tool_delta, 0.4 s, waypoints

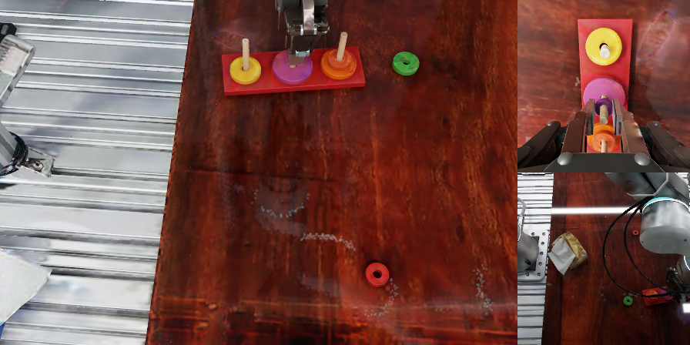R 47 505 430, -1 100 0, -9 0 100, 19. Camera 557, 0 89 45, 100 -1 0

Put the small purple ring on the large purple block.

R498499507500500500481
